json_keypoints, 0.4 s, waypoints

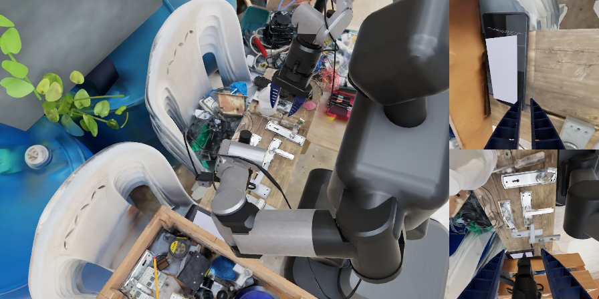R 237 -176 212, 6 41 -91, -97 22 3, 53. L 296 150 43, 1 37 -93, -4 -93 -37, 12. Camera 196 433 1295, 14 -36 -92, -94 -35 0
{"right": {"points": [229.8, -224.8, 321.0, 272.5, -184.4, 210.3, 201.7, -168.1, 212.8]}, "left": {"points": [294.6, 105.3, 154.7, 295.3, 135.1, 37.4, 296.5, 164.8, 49.3]}}

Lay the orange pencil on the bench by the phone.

{"right": {"points": [229.8, -224.7, 321.2, 273.0, -184.4, 210.4, 201.3, -167.8, 213.0]}, "left": {"points": [297.7, 130.3, 261.3, 300.7, 132.5, 140.3, 303.9, 164.0, 145.2]}}
